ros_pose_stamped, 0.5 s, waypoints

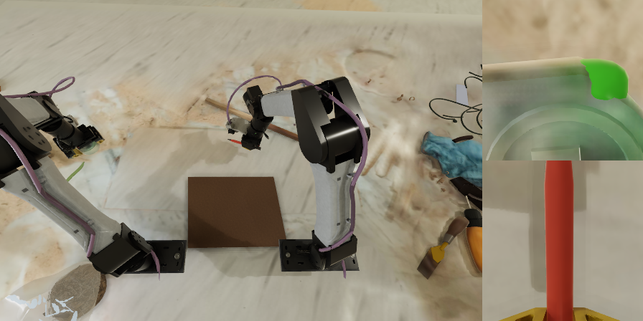R 389 -53 65, 3 23 -97, 94 -33 -5, 10. L 366 536 75, 16 15 -98, 67 -74 0, 65. Camera 6 -4 708, 44 -3 -90, -1 -100 3
right_pose: {position: {x: 0.3892, y: -0.0526, z: 0.0645}, orientation: {x: -0.811, y: -0.574, z: -0.078, w: 0.084}}
right_gripper: {position: 0.0095}
left_pose: {position: {x: 0.3659, y: 0.5363, z: 0.0750}, orientation: {x: -0.928, y: -0.358, z: -0.100, w: 0.040}}
left_gripper: {position: 0.0654}

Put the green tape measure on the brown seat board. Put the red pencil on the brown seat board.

right_pose: {position: {x: 0.2427, y: -0.0882, z: 0.0867}, orientation: {x: -0.946, y: -0.299, z: -0.116, w: 0.040}}
right_gripper: {position: 0.0000}
left_pose: {position: {x: 0.3188, y: 0.4193, z: 0.0873}, orientation: {x: -0.927, y: -0.357, z: -0.110, w: 0.041}}
left_gripper: {position: 0.0242}
